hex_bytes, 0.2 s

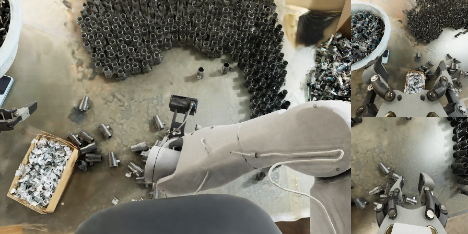R 37 848 230, 18 81 55, 98 -7 -21, 40. L -376 653 255, 16 57 81, 98 -1 -18, 121. Camera 935, 0 95 31, 100 0 0

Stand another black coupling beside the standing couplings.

6C578A73D8146BC7EBAAA800800800800800800000
